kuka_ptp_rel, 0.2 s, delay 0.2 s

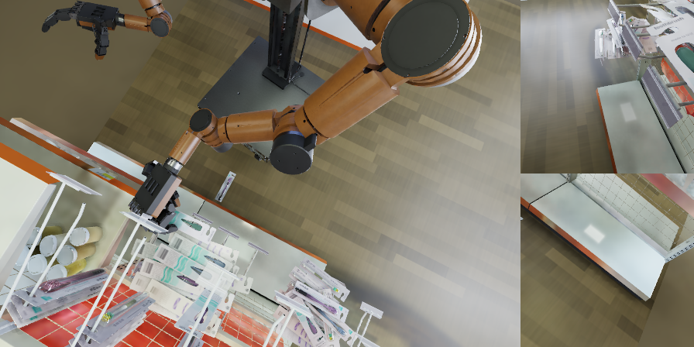R joints 93 -100 53 32 -82 -117 -9, 483 -551 721, 70 13 -71, -14 99 5, 150, tips -94 -46 167, -185 -207 114, -161 -231 111, -37 -90 44, -19 -109 35. L joints -134 -96 -44 37 -112 61 -69, 754 215 838, 5 50 -87, 78 53 35, 46, tips -92 74 149, -111 133 148, -75 138 149, -37 90 43, -18 109 35. Torso joints 611. Base. Head 24 29. Camera 590 439 1605, -14 -11 -98, -61 79 0

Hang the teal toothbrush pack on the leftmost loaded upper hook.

L: PTP_REL {A1 0.43, A2 0.38, A3 -0.09, A4 2.97, A5 -1.02, A6 0.92, A7 2.43}
L: GRIP(44.0)
